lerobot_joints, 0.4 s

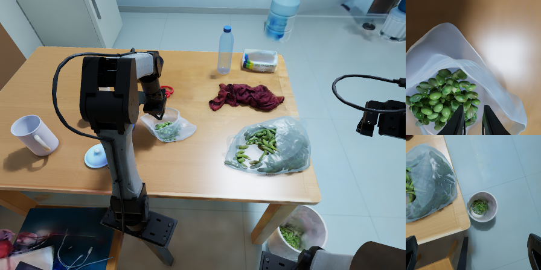R joints -13 77 99 -84 -5 -12, 274 -280 318, 47 -2 -88, 0 -100 2, 98. L joints 15 111 81 -56 1 -92, 360 327 61, 7 1 -100, 95 30 6, 18. Camera -124 -6 698, 57 19 -80, 32 -95 0
{"right_j1.pos": -13.5, "right_j2.pos": 77.3, "right_j3.pos": 99.2, "right_j4.pos": -84.4, "right_j5.pos": -5.2, "right_j6.pos": -12.4, "right_grip.pos": 100, "left_j1.pos": 15.4, "left_j2.pos": 111.2, "left_j3.pos": 81.0, "left_j4.pos": -56.2, "left_j5.pos": 0.7, "left_j6.pos": -92.0, "left_grip.pos": 18}

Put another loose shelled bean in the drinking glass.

{"right_j1.pos": -13.5, "right_j2.pos": 77.3, "right_j3.pos": 99.2, "right_j4.pos": -84.4, "right_j5.pos": -5.2, "right_j6.pos": -12.4, "right_grip.pos": 100, "left_j1.pos": 14.7, "left_j2.pos": 110.8, "left_j3.pos": 79.5, "left_j4.pos": -57.1, "left_j5.pos": 1.2, "left_j6.pos": -92.7, "left_grip.pos": 18}
